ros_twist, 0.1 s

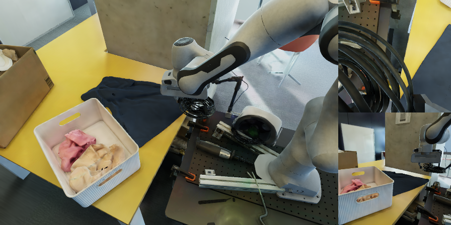R 479 -101 189, -8 2 -100, 98 16 -7, 39. Camera 312 503 841, 24 -60 -76, -93 -37 0

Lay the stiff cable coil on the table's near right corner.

twist: {linear: {x: 0.148, y: -0.244, z: -0.014}, angular: {x: 0.03, y: -0.03, z: 0.29}}
gripper: {position: 0.029}
